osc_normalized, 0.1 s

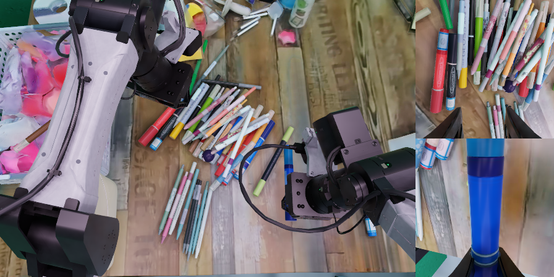R 220 -149 99, 4 32 -95, -17 -93 -32, 16. L 427 25 153, -1 -27 -96, -56 -80 23, 36. Camera 157 8 723, 31 -5 -95, -15 -99 0

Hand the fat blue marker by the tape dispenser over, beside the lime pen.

[-0.031, -0.042, -0.117, -0.086, 0.016, 0.020, 1.00, 0.033, 0.031, -0.064, 0.081, -0.046, -0.035, 0.39]
